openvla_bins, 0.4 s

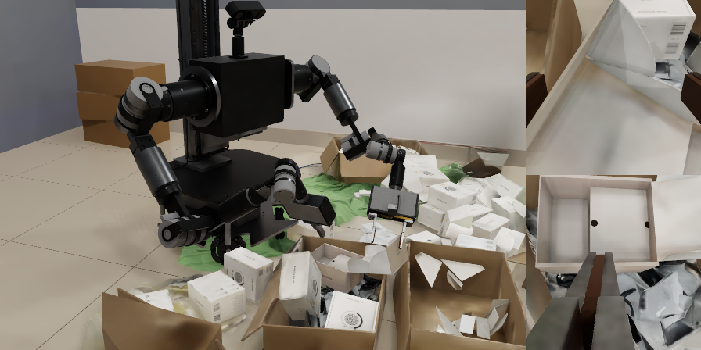R 179 177 1453, 41 67 62, 77 12 -63, 0. L 367 197 1413, -26 87 -42, -96 -18 21, 73. Base. Camera 947, 0 -94 -34

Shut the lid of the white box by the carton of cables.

125 128 117 133 144 137 0 106 98 139 119 156 115 255 128 128 128
